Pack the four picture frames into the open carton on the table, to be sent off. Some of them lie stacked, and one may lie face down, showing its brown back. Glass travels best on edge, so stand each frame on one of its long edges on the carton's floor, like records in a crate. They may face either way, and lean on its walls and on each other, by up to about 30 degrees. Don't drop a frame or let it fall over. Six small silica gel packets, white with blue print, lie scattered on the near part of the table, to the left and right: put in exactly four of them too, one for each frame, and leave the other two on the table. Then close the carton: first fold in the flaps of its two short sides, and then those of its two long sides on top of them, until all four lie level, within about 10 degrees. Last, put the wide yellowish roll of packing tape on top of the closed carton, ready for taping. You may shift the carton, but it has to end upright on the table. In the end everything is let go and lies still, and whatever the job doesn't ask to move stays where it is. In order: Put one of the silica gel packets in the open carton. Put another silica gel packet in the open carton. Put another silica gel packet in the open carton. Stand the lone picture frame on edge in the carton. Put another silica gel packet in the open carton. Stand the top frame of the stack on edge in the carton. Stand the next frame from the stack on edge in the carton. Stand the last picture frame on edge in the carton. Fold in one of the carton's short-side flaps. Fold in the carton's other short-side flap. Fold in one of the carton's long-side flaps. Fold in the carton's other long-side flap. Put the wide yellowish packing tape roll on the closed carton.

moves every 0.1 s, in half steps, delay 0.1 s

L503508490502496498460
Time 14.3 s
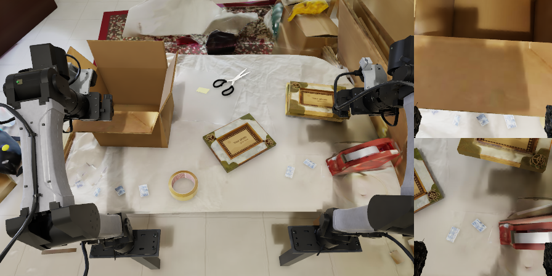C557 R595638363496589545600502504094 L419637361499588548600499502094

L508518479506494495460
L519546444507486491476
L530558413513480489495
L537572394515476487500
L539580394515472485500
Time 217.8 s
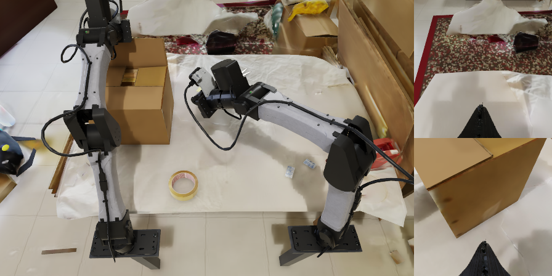C557 R490653385434557549560502580000 L423634451500547588600498501000

R666442471507544505500 L500526478484500499500
R656452472504542504500 L501530462478500500500
R648466469502538502500 L499534444470500501500
R614480472500532500500 L499542422460500500500
R586492476498524498500 L499546402452500500500
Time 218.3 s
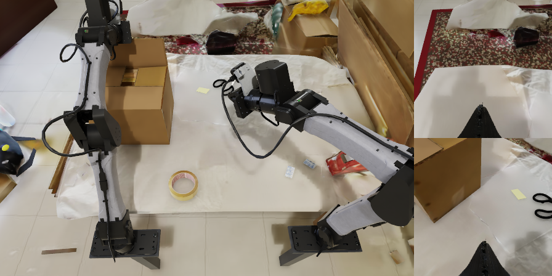C557 R517644381445554564575500566000 L423634449500551586600498501000

R553498481498518498500 L498554390446500501500
R537504485498514500500 L498560386442500499500
R529502487498512500500 L498566386442502501500
R527496488500510502500 L498568388444502501500
R525490488502510502500 L501572396450502500500
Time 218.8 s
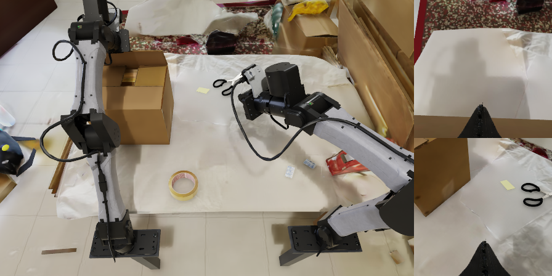C557 R521645380448556564578500563000 L424641434501571570600497502000

R525488490502510502500 L503566395458502502500
R521488490502508502500 L501558403470502503500
R514494495 L499542420482502504500
R506502497 L498522450494502505500
R502508502 L496510474
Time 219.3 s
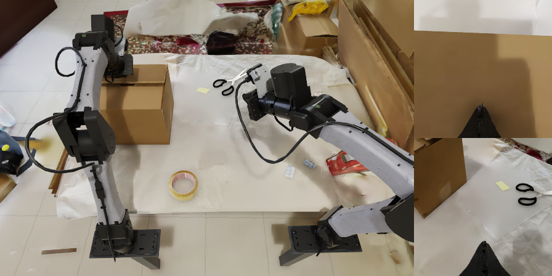C557 R524643379450554567580500560000 L425658419502587550600496503000

R500506502 L495502486505502506500
R498504500 L493504487
L493504487
L495502486
L495504486
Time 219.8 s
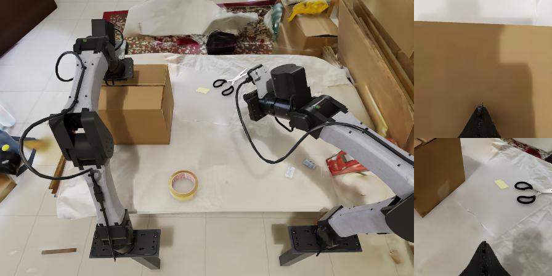C557 R524643379450555567580500560000 L425658419502585552600496503000

L495504484
L495502486
L495502486
L495504486
L495504486
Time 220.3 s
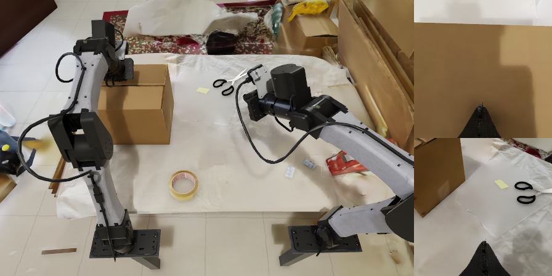C557 R524643379450555567580500560000 L425658419501585553600497502000

L495502488
L497502490
L497502490
L497502490
L497502492
L499502494
L502502496
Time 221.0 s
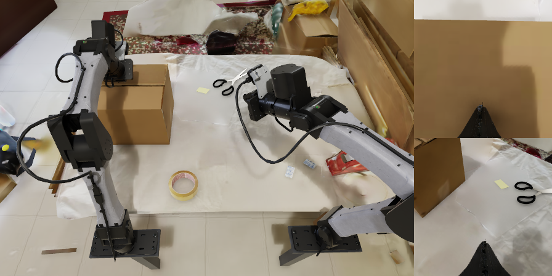C557 R524643379450555567580500560000 L424659418500585553600499502000

L502502496
L502502498
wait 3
L503492494500500498540
L503484488500500498540
L505462467500502498534
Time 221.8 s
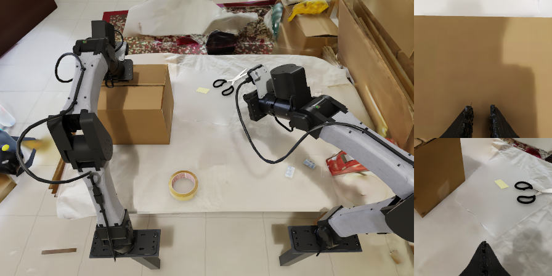C557 R524643379450555567580500560000 L425659416501586551600498501040

L508442451502504500511
L525438417506514499506
L541440394510522501500
L555456375510530499500
L566464380512536499500
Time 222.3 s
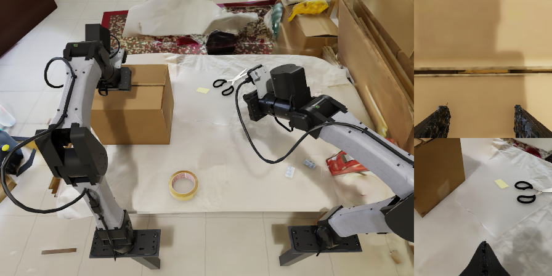C557 R524644379450555567580500560000 L428652395502589546600500496050

L578488389510540497500
L583506392508542495500
L590528402507544493500
L592540407507546493500
L595554421509546493500
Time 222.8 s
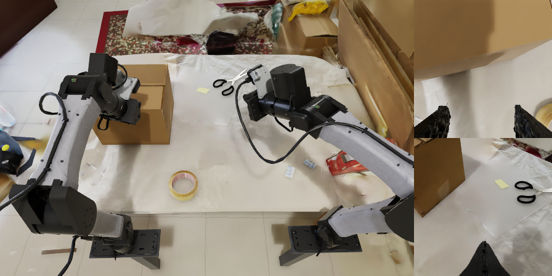C557 R524644379450555567580500560000 L441657365512591540596500471050

L599558437511544491500
L596562455515540491500
L595562467517536488500
L589564480519530486500
L581566491519524486500
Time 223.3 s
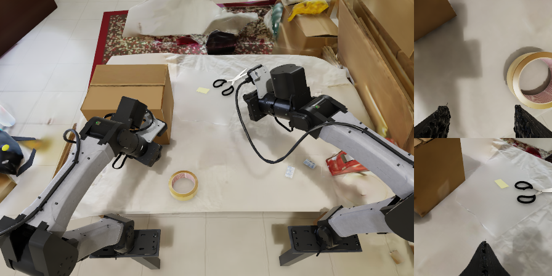C557 R524644379450555567580500560000 L456675344521593530583499444050

L569558508519514484500
L562550521521508484500
L551528534522500482500
L546512538522498482500
L538490545523496484500
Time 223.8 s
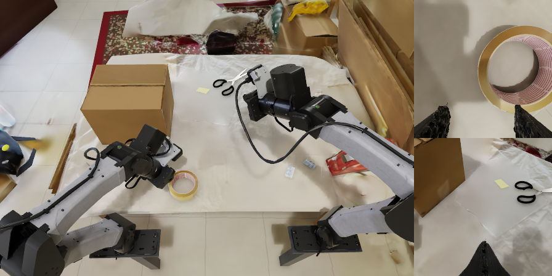C557 R524644379450555567580500560000 L463690338525593526577498436050

L532482543521496484500
L528480540517494486500
L525482536515494487500
L523482534515494487500
L525482534515496487500
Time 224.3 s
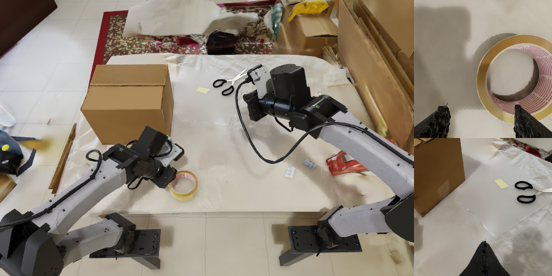C557 R524644379450555567580500560000 L464690340526592529577498436050

L523484530513496489500
L518488524511498491500
L514490519507500493500
L509494513506500495500
L505498506
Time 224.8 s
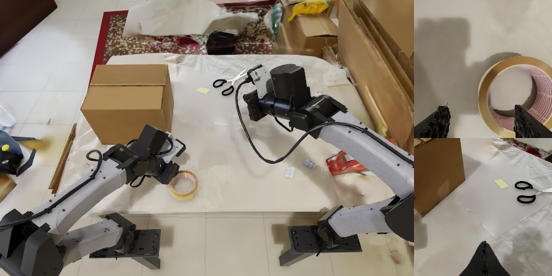C557 R524644379450555567580500560000 L467688343530589535578498437050

hold
hold
L498504498
L498504496
L498504498
L498504498
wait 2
L500510498
L500518498
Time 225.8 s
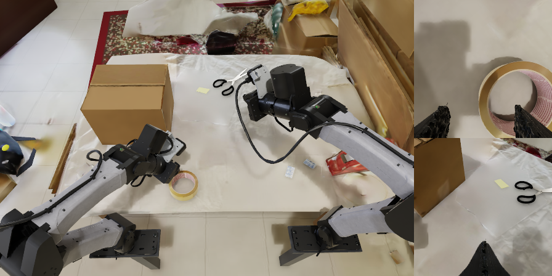C557 R524644379450555567580500560000 L467688344530589535578498437050

L502538498
L504550500
L504558504
L507556509
L509546515508500497500
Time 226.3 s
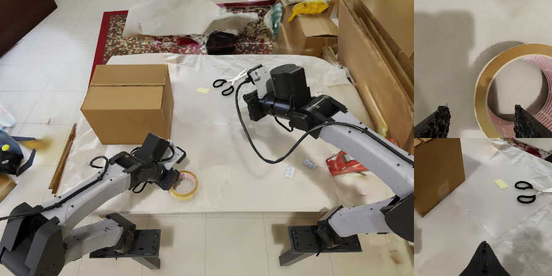C557 R524644379450555567580500560000 L466700341528591532578497437050

L512538517508500495500
L512524519510500495500
L512514517510500495500
L507506511506500497500
L505500508
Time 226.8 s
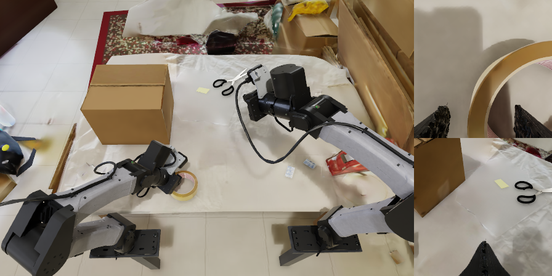C557 R524644379450555567580500560000 L467707342530589534578497437050

L503498506
L502498504
L502498504
L502498504
L502498504
hold
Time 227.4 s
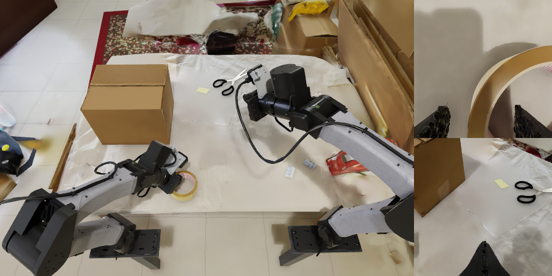C557 R524644379450555567580500560000 L467707343530589534578497437050

hold
hold
hold
L500498502502500500460
L500498502502500500460
L498498500500500500470
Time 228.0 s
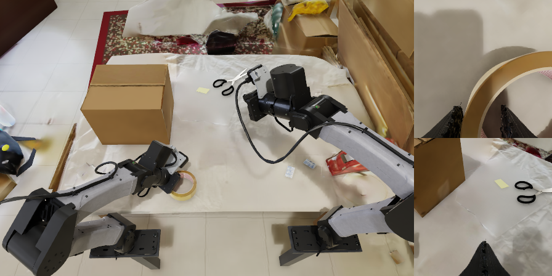C557 R524644379450555567580500560000 L467707343530589535578498437017

L500500498500500500484
L500500498500500500484
L500500498500500500484
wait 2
L500498498
hold
L500488498
L500478498
L498446500
L498416504
